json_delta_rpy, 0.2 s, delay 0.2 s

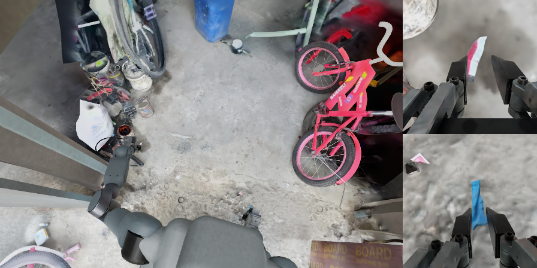R 229 -226 35, 47 -5 -88, -14 -99 -1, 17. L 445 612 50, 45 13 -88, 23 -97 -2, 25. Camera 101 54 1454, 36 10 -93, 27 -96 0

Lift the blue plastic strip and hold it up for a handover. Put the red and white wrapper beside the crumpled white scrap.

{"right": {"grip": 0.00}, "left": {"position": {"x": 0.0, "y": 0.3, "z": 0.0}, "grip": 0.54}}
